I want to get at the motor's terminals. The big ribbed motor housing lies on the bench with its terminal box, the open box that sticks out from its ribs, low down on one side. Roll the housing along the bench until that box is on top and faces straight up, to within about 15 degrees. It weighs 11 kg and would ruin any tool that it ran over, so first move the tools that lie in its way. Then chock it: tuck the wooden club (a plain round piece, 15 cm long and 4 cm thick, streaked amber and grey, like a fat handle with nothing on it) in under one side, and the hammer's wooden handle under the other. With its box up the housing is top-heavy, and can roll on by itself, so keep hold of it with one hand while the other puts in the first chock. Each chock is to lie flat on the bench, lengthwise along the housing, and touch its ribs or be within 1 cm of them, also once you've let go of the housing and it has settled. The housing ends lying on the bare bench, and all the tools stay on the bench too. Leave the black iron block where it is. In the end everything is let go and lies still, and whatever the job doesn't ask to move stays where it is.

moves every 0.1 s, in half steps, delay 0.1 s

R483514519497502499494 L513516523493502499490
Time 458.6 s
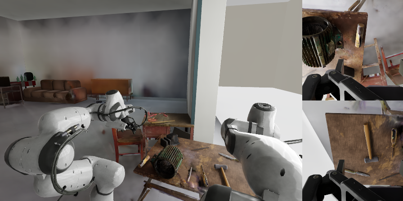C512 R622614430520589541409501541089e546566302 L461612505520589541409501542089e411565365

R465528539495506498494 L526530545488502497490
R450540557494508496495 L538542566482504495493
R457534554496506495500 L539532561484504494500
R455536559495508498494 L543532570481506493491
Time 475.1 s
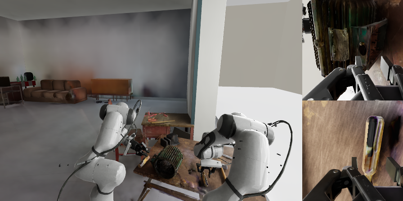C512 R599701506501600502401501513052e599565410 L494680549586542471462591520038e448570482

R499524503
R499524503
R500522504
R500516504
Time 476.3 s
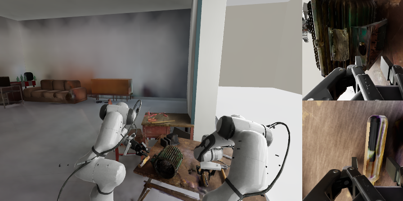C512 R599705507502600502401501515052e599568412 L494680549586542471462591520038e448570482

hold
hold
hold
R499500498500500500460
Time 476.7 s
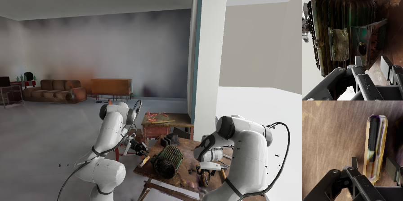C512 R599706507502600502401501515052e599568413 L494680549586542471462591520038e448570482

R499500494500500500460
R499500494500500500460
R499500494500500500462
R499500494500500500471
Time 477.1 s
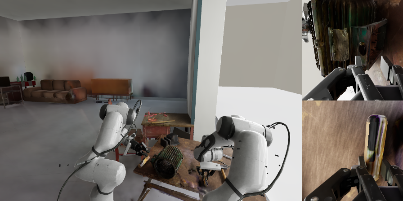C512 R599706507502600502401501515029e599568413 L494680549586542471462591520038e448570482

R499500494500500500472
R499500494500500500473
R499500494
R499470494
R500440491
R500410491
R498412487
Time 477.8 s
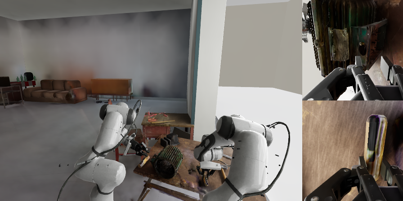C512 R599704508502600503401502516029e599567412 L494680549586542471462591520038e448570482

R515412471
R535418457493500503490
R549422450494500505490
R566440444494502505490
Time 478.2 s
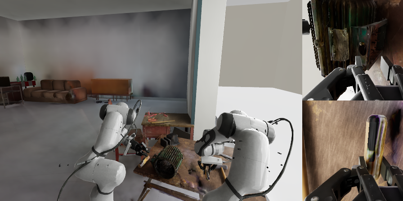C512 R603693507504600504402503517029e597562407 L494680549586542471462591520038e448570482

R573456440494502505490
R574472437494500505490
R551480449494500505490
R552482451495500504490 L511506495
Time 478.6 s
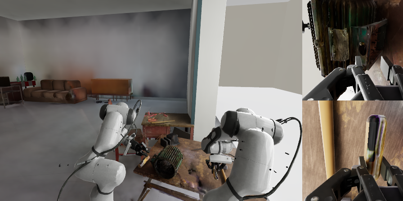C512 R615689502503600504402503520029e599559401 L494680549586542471462591520038e448570482

R557482452 L521512488502498499500
R569480449497500504490 L531516481504496498500
R555480458 L527512482
R560480458497500504490 L528510484
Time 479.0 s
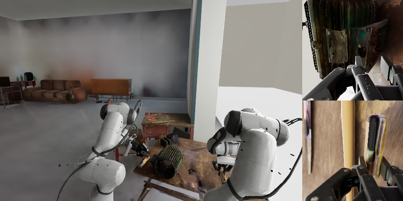C512 R626689496503600502402503522029e602558399 L497682548586542472462590520038e449570482

R561482457498502505490 L529508486501496497500
R570482453 L531508487
R554482460 L526506490
R556482460500500504490 L525506492
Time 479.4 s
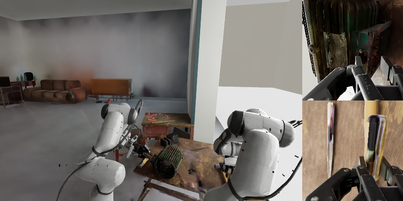C512 R636689491503600502403503524029e604557396 L500683546587542473462590520038e451570481

R559482461500500504490 L526506494
R569482458500502504490 L529508495
R554482465 L524506495
R559482465 L517504498
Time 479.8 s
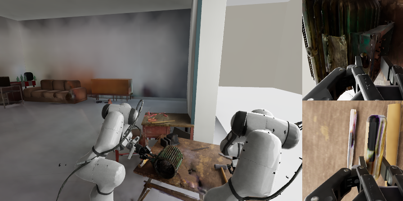C512 R647689486503600502404503526029e607557394 L504685544587542473462590519038e452570481

R562482468500500504490 L509502500
R573480467 L505500502
R559480476500500504490 L504500503
R556502477 L505498502
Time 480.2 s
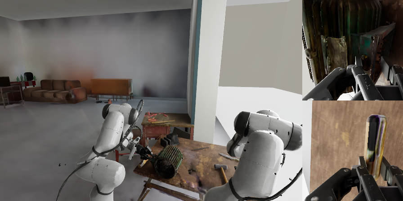C512 R657688480504600501404503528029e609557392 L505685544587542473462590519038e452570480

R552524479501500506490 L504498503
R551540482501500506490 L504498503
R541534493501500506490
R527540505503498505490
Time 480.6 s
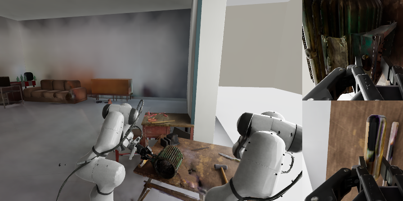C512 R665691475504600500405504530029e612559392 L506685544587542473462591520038e452570480

R513540514503498505490
R508540516504496505490
R507538514502496504490
R509532514
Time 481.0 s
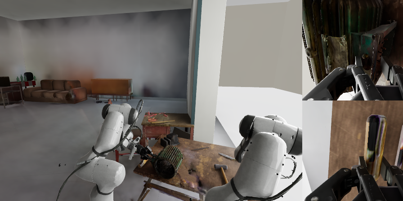C512 R666698474502600501405502531029e615562393 L505685544587541474463591520038e452570481

R509524514
R510518515
R510516515
R510516515
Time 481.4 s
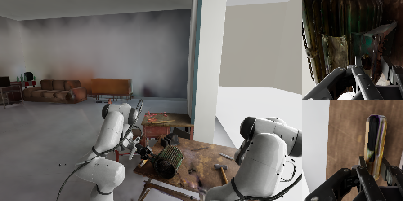C512 R666702474501600501405501531029e617564395 L506685544587541474463591520038e452570481

R509516514
R509512514
R509506514
R509500514
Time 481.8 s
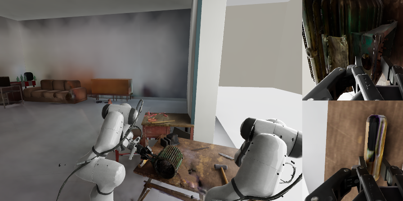C512 R666705474501600501405501530029e618566396 L506685544587541474463591520038e452570481

R509496514
R508496512
R507498510
R504500505
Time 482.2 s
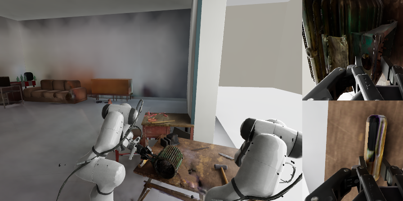C512 R667705475502600502405501530029e618566396 L506685544587541474463591520038e452570481

hold
hold
hold
R498498496
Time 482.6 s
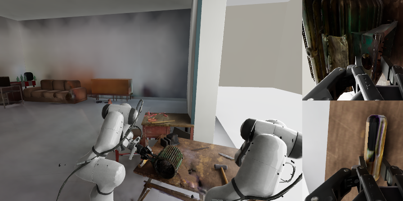C512 R668705476502600502404501529029e619567397 L506685544587541474463591520038e452570481

R496498497
R496496497
R496498497
R497498499
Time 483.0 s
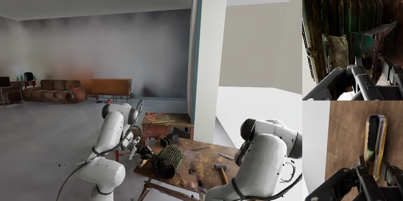C512 R668705476502600501404501529029e619567397 L506685544587541474463591520038e452570481

hold
hold
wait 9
R499498498500500500524 L503494496
R499500498500500500524 L506484495
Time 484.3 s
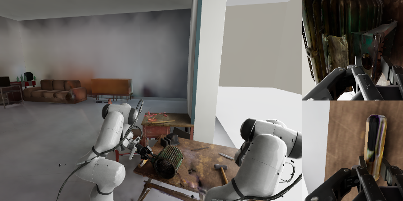C512 R668705476501600501404501529029e619567397 L506685544587541474463591520038e452569481

R499498498500500500524 L512476492500498500495
R499500498500500500516 L515468490501496497495
R497470499500500500506 L519464489501496497494
R497442499 L519462484499494498500
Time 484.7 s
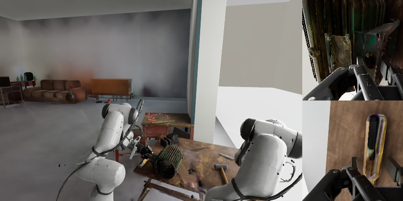C512 R668705476502600501404501529053e618566396 L507684544587541474463591521032e452569480

R497416499 L521460483499492498500
R490406516501498506500 L528452480498492496500
R483408530503496510500 L533442477500490496500
R482424540502494514500 L539434475499490494500
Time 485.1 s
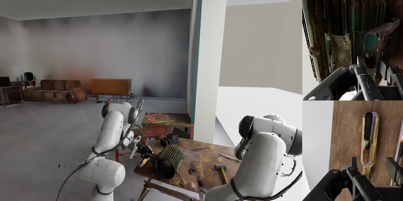C512 R667693478501600501404500529052e615562394 L507683544587543475462590521031e452567479

R480452559502494519500 L546428471499490494500
R480478574502494523500 L550426469499490494500
R480496587504494527500 L552428470500490496500
R483510599505492529500 L550436471501490497493
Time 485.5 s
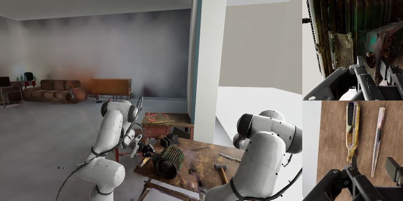C512 R662683485492600501404492527052e613561394 L510678543587543477462590522031e452564475

R487516606506492530500 L545446474503488501493
R489518610506492530500 L545448474503488501495
R488518613506494530495 L543450475504488503500
R489516614504494531495 L539456475504488505500
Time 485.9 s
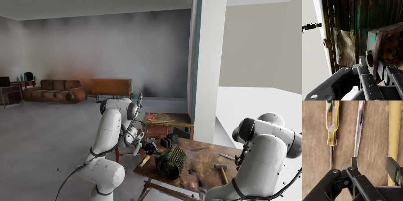C512 R657681498478598502405479523051e618569400 L516672540587544479461589523024e453559469

R489516614503494530500 L542454473504488505500
R489522614505494529500 L550450469504488505493
R489528614505496529500 L555448467504488505493
R493534601506498526500 L551452468504488505495
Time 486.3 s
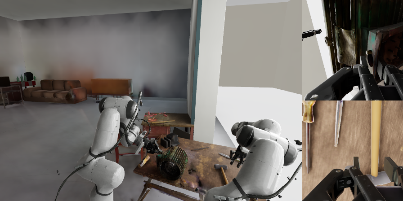C512 R651680512465594501408465519046e621583409 L520669539586548483456587525019e453555464

R492552588506500522500 L551454467506488508494
R488568577507500519500 L551456467508488512494
R488580557504502513500 L553460463510488515484
R489584541504504509500 L555458462511490517490
